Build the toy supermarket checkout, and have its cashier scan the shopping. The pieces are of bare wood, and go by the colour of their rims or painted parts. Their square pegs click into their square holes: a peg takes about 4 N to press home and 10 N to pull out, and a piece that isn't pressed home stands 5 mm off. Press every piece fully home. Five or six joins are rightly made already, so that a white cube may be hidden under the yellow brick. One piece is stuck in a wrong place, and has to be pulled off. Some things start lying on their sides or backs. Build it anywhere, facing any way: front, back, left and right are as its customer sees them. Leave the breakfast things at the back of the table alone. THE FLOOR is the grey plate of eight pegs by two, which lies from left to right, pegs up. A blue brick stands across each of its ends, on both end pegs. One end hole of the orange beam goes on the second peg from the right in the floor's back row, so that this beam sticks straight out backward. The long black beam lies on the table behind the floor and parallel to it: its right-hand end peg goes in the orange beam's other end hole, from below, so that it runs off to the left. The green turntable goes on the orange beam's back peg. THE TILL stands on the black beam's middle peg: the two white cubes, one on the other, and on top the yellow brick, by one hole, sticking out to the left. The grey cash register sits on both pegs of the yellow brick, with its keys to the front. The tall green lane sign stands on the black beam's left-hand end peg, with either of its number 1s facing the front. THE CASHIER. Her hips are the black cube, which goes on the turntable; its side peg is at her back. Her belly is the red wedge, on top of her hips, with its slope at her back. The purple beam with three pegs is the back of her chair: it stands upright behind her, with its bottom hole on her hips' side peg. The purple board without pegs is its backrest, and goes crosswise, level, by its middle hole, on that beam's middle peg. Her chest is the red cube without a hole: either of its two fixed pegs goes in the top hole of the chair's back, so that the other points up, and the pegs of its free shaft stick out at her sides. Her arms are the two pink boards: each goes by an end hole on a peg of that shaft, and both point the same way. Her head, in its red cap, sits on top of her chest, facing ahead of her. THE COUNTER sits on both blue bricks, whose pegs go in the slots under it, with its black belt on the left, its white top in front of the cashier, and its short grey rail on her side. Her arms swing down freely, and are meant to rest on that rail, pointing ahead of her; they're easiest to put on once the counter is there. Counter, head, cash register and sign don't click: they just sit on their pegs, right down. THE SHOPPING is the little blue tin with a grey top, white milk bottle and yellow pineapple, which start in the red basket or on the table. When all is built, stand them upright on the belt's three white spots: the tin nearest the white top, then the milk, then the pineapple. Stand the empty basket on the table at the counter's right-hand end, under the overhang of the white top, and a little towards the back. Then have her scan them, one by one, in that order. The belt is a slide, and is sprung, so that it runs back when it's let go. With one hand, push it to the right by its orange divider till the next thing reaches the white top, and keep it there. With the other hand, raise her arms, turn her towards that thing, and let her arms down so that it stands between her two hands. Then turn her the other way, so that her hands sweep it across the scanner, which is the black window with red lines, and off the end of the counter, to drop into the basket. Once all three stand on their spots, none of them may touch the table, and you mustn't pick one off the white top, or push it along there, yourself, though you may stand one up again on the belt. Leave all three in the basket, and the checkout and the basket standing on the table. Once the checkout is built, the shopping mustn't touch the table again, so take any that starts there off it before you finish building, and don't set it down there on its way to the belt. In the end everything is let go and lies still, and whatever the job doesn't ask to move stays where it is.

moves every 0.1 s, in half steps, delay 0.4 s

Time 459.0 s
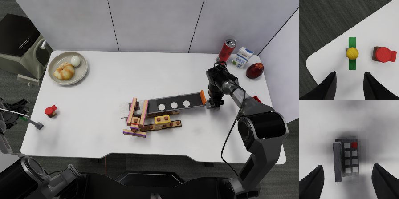C565 R574697341526596499494501400054 L371668312471593522558499582030

R504518504502498500500
R510538503
R514552505
R514556503
R510550503
R508540502
R506534504
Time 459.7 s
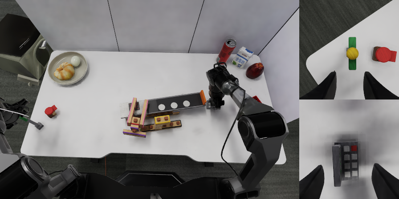C565 R575700341527596499495501400054 L371668312471593522558499582030

R504530502
R504526502
R504522500
R504522502
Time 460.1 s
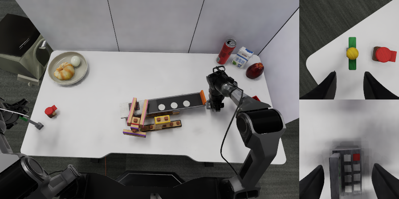C565 R577707342527596499495501400054 L371668312471593522558499582030

R504522502
R502522500
R500518500
R500512500
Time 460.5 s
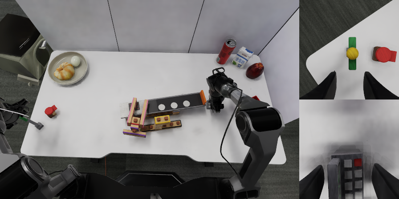C565 R578710342527596500495501400054 L371668312471593522558499582030

R498510500
R500508500
R498508500500500500460
R498508500500500500460
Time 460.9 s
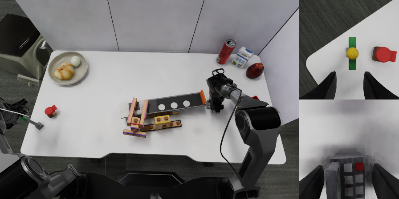C565 R579712342527596500495501400054 L371668312471593522558499582030

R498506500500500500460
R498506498500498500463
R498506498500500500463
R500506498500500500463
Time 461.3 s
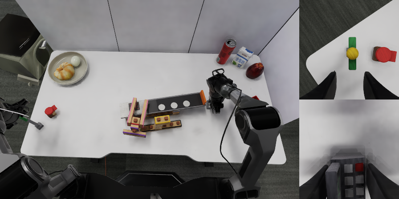C565 R579712342528596500495501400041 L371668312471593522558499582030

R500504496
R500504496
R500504498
R500504498
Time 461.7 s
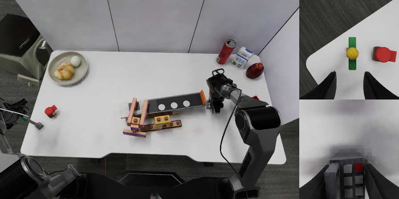C565 R579712342528596500495501400037 L371668312471593522558499582030

R500504498
R500504498
R500504498
R500504498
R500504498
R500504498
R500504498
R500504498
R500504498
R500480498
R498458498
R492426529510494503490
R482392563522492505490
R469370586530482506490
R459362589531472508490
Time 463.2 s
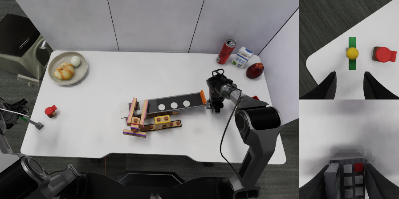C565 R579712342528596500495502400037 L371668312471593522558499582030

R450370573526462506490
R446378561522456505490
R443388548518452503490
R440394540516452501490
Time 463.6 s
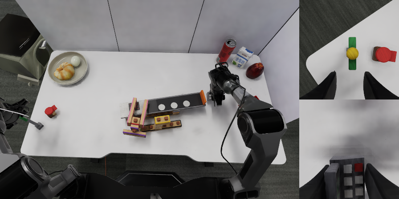C565 R577700351526596511501511401037 L371668312471593522558499582030

R440400532514450501490
R441404526512450501490
R441408520512450499490
R441412516512450497490
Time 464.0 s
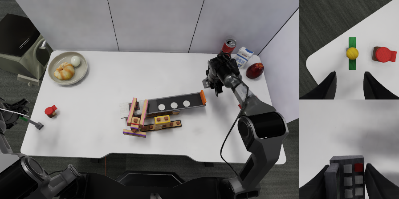C565 R571687360521595525521520404037 L371668312471593522558499582030

R441414512514450497490
R440416510514450497490
R440418508514450497490
R440418506514448497490
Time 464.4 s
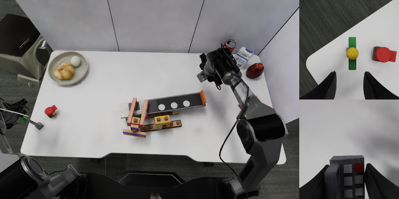C565 R561676364514593534549523416037 L371668312471593522558499582030

R442420502514448495490
R442422498514448495490
R442424496514450495490
R441426494514450495490
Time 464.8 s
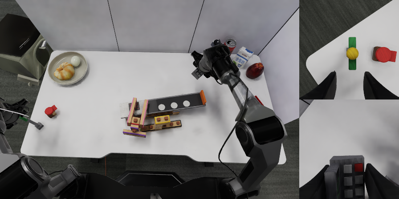C565 R554670366508592539568524430037 L371668312471593522558499582030

R441426492516450495490
R441428488516448493490
R441428486516448493490
R443430485516448495490
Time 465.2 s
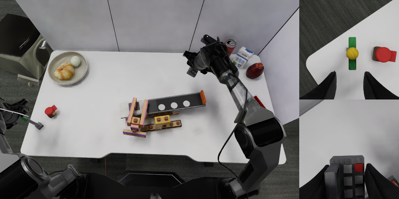C565 R545663366499590543587522455037 L371668312471593522558499582030

R443432483516450495490
R443432481516450495490
R445434479518450493490
R445434477518450493490
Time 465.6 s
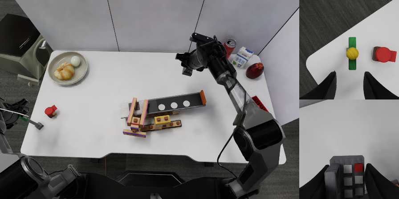C565 R537659365492589545597518482037 L371668312471593522558499582030

R444436475518450493490
R444438475518448495490
R446440471518448495490
R446440471518448495490
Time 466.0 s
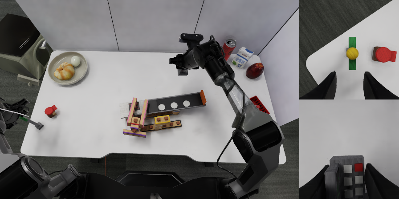C565 R530656362485588545599512509037 L371668312471593522558499582030

R448442469518450495490
R448446467518450495490
R450448465518450495490
R450452463516448495490
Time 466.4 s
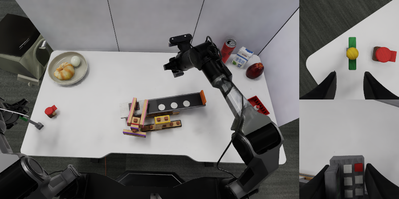C565 R523654360479587545594506532037 L371668312471593522558499582030

R451458459516448495490
R451462457516448493490
R453466455516450493490
R455470453514450495490
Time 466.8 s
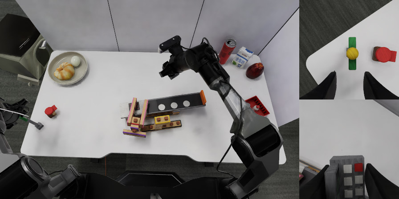C565 R516652355472586542581497559037 L371668312471593522558499582030

R457474451512448495490
R459478450512448495490
R461484446512448495490
R464488442510448493490
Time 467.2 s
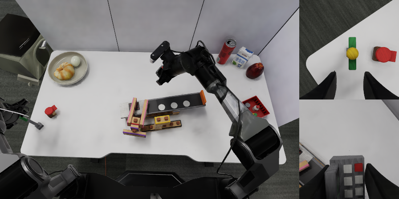C565 R509652350467586538561489578037 L371668312471593522558499582030

R466496438508448494490
R470502436506450494490
R478514431502452494490
R484522429498454494490
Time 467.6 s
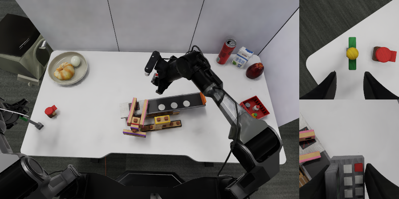C565 R505655344464588532540484590037 L371668312471593522558499582030

R488510443498466498490
R495512444496472498490
R501516444492476498490
R504522442492478496490
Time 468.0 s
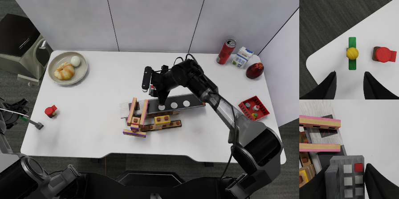C565 R502662334464591520510483598037 L371668312471593522558499582030

R499508454494482500490
R500500462494488502490
R502494468496492502490
R502494468496494502490
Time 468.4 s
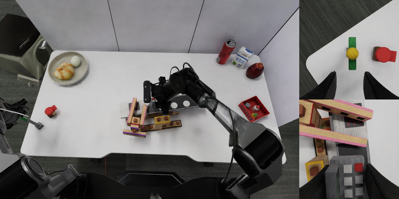C565 R504671325467594509495489599037 L371668312471593522558499582030

R500492472496494504490
R499488478498494504490
R495484482500494506490
R493482484500496506490
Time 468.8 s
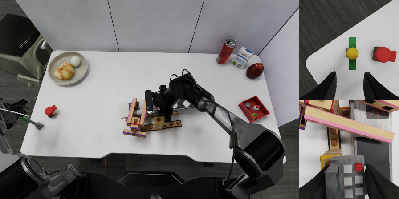C565 R506676320471596502490495599037 L371668312471593522558499582030

R493480486500496506490
R491480487500496506490
R491480487500496506490
R491480489500496506490
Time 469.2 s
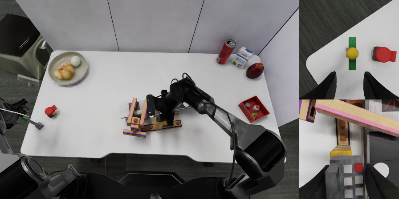C565 R508680316474597497488500599037 L371668312471593522558499582030

R491480491500496506490
R489480491500496506490
R489480491500496506490
R489480491500496506490
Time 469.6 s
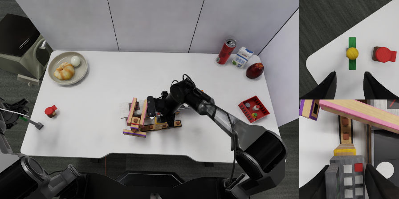C565 R509681315475597496488500599037 L371668312471593522558499582030

R489480491500496506490
R492480493500498506490
R494482496502498506490
R496488500
R498494500
hold
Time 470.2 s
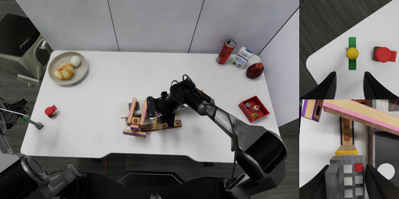C565 R508680314474596496487500599037 L371668312471593522558499582030

hold
hold
hold
R502506502500502500490
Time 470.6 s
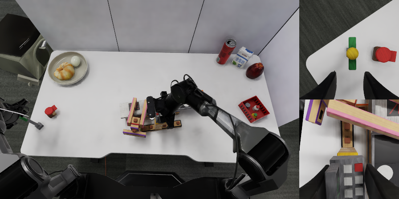C565 R508679314472596497486499599037 L371668312471593522558499582030

R504512502
R506514502498502500490
R504510504
R502506504
R502510506
R502514506
R502514508
R502514508
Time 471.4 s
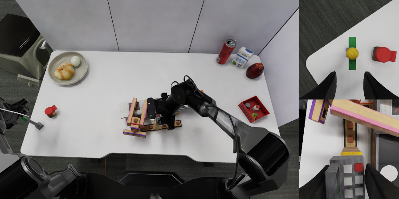C565 R508680312472596495485501599037 L371668312471593522558499582030

R502514508
R502514506
R502514506
R502514506
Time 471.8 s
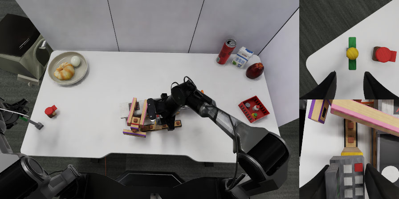C565 R508681312472596495485501599037 L371668312471593522558499582030

R502514508
R502514506
R502514506
R502512506
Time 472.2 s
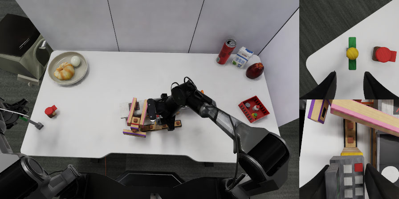C565 R508681312472596496485500599037 L371668312471593522558499582030

R502512504
R504512502
R504512500
R504510498
R504510498
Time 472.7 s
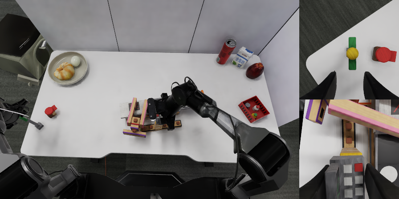C565 R508681313471596497486499599037 L371668312471593522558499582030

R502510498
R502510498
R504510498
R504510498
R504510498
R504510498
R502504500
R500498502498500500490
R500492502
R500494502
R500494502
R502500502
R502504502
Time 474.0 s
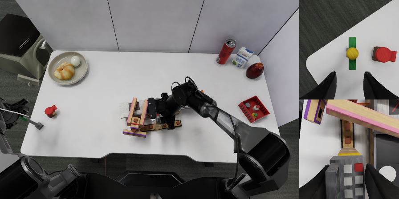C565 R508681313470595497486499599037 L371668312471593522558499582030

R502506502
R502508502
R502510502
R502514502498500498490
R502514502
R504514500
R504514500
R504514500
R502512500
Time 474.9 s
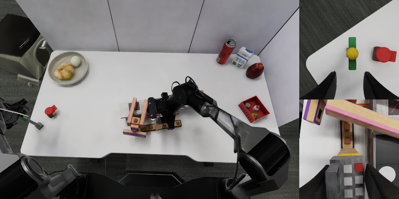C565 R508681313470595497487499599037 L371668312471593522558499582030

R502514500
R504514498
R502512500
R502512500
R502512498
R502512498
R502512500
R504512500
R502504500
R502498500
R502494502
R502498502
R502504502
R502500500
R504498500
R504496500
R504496498
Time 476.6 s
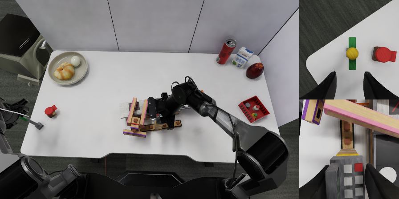C565 R508682314470595496487500599037 L371668312471593522558499582030

R504494498
R504494498
R504494498
R504494498
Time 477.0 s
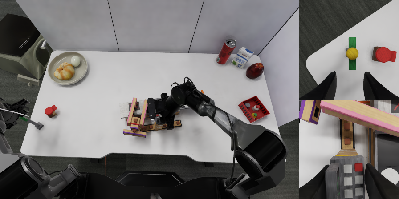C565 R508684314470595495487501599037 L371668312471593522558499582030

R504494498
R504494498
R504494500
R504494498
R504494498
R502494500
R502494502
R500496500
R500496502
R500496502
R500496500
R500496500
R500496500
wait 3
R500502498498498498490
R500506496
R500510496
R500514496
R500512496
R500512496
R500512496
R500512496
R498508496
R496502498502500500490
hold
R496502500
hold
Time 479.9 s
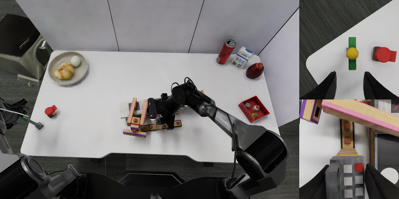C565 R508683314470595496487500599037 L371668312471593522558499582030

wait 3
R500506498
R502510496498500498490
R504512496
R506514494496500496490
R504514494
R504514494
R504514496
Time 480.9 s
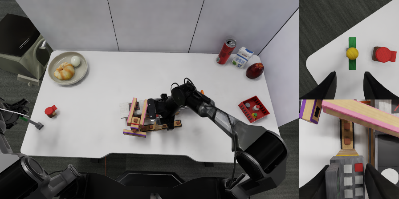C565 R508684314470595496486500599037 L371668312471593522558499582030

R504514496
R502508498498500498490
R500502500500502500490
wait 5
R502502498498500500523
R502502498498500500523
R500502498500500500520
R494496504
R494494504
R494494504
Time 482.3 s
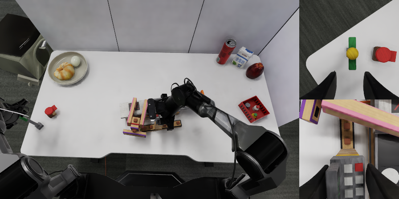C565 R508684313471596496487500599048 L371668312471593522558499582030

R494494504
R498486504 L502500502
R502480506 L504500504
R506468506 L502500504
R510458505
R510462503
R510464503
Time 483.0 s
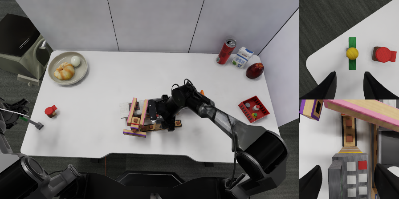C565 R509685313472596496487500599060 L371668312471593522558499582030

R510466503
R512468503
R512470503
R512472501
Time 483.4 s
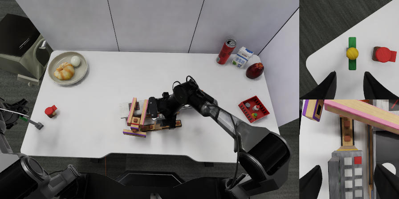C565 R509681314471596496487500599060 L371668312471593522558499582030

R512472503
R510472503
R510476503
R508480502
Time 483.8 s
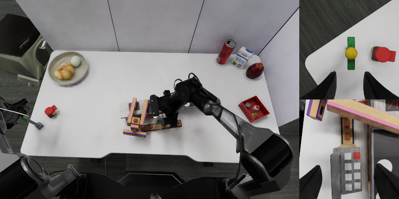C565 R510677314471595496487500599060 L371669313471593522558499582030

R506486502
R506488504
R506488504
R506488504
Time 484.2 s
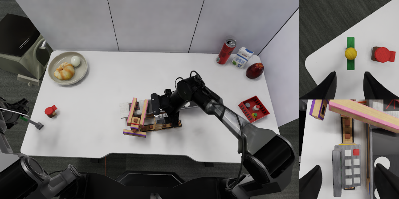C565 R511675314471595496486500599060 L371668313471593522558498582030

R504492502
R502496502
hold
hold
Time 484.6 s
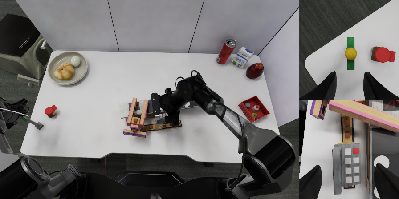C565 R511674314471596496487500599060 L371668313471593522558498582030

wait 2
L494518504
L489536509500498500500
L488534507
L490538505
L490536503
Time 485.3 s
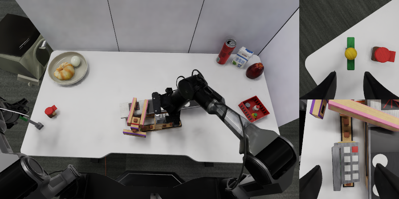C565 R512673314471596497487499599060 L371669313471593522558498582030

L488536503
L490532501
L492526500
L492524498
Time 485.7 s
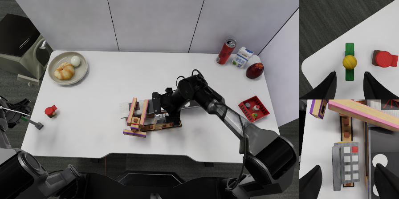C565 R512673314471596497487499599060 L370673314471593522557498582030

L492522498
L496518496
L496518496
L494520496
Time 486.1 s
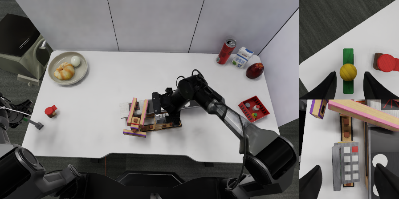C565 R512673314471596497487499599060 L369678316471593522557498582030

L496516494
L498512494
L498508492
L498506492
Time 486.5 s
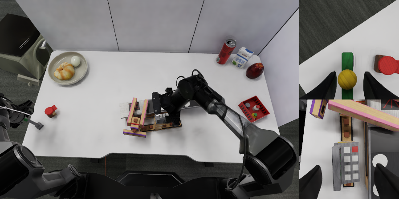C565 R512673314471596497487499599060 L368680316471593522558498582030

L498506492
L498508492498498500470
L498506494498498500470
L500504496500498500486
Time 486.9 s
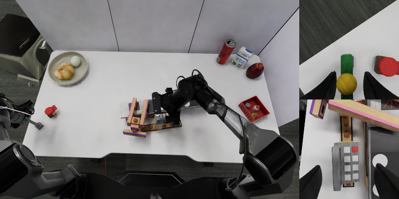C565 R512673314471596497487499599060 L368681317471593523558498582030

L500502498500498500491
L500502498500500500491
L500502498500500500491
hold
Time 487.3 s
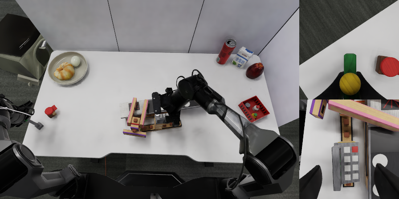C565 R512673314471596497487499599060 L367682316471593522557498582010

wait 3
R530504498500508498496 L500484498
R560510496500518496500 L502468498
R574516496498522496500 L502458500
R580522499498526496495 L493436518504502506491
R581526507500528496495 L480418537513502511491
R581528511502528496500 L475410548517504513491
